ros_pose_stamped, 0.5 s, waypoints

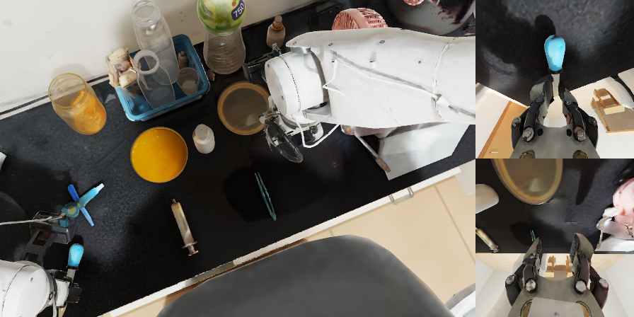R 379 -190 86, 0 -1 -100, 0 -100 1, 60. L 280 288 29, -1 0 -100, -53 -85 0, 9. Camera 185 -6 887, 23 -9 -97, -38 -93 0
right_pose: {position: {x: 0.3790, y: -0.1898, z: 0.0863}, orientation: {x: 1.000, y: 0.000, z: 0.001, w: 0.003}}
right_gripper: {position: 0.0595}
left_pose: {position: {x: 0.2802, y: 0.2875, z: 0.0290}, orientation: {x: 0.961, y: -0.277, z: -0.005, w: 0.001}}
left_gripper: {position: 0.0091}

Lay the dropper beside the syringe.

right_pose: {position: {x: 0.3790, y: -0.1898, z: 0.0863}, orientation: {x: 1.000, y: -0.001, z: 0.001, w: 0.003}}
right_gripper: {position: 0.0600}
left_pose: {position: {x: 0.2953, y: 0.2390, z: 0.0513}, orientation: {x: 0.814, y: -0.581, z: 0.000, w: 0.003}}
left_gripper: {position: 0.0000}
